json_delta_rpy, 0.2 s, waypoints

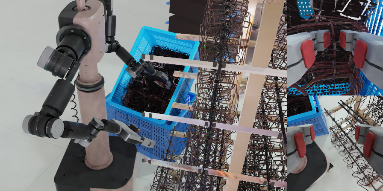R 332 -232 674, 43 58 -69, 74 -67 -11, 105. L 428 472 558, 35 55 -75, 86 -51 3, 28. Camera 448 -1503 1821, -8 82 -56, 100 10 0

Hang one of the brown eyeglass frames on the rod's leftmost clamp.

{"right": {"position": {"x": 0.2, "y": -0.1, "z": 0.0}, "grip": 0.98}, "left": {"position": {"x": 0.2, "y": -0.2, "z": 0.0}, "grip": 0.25}}
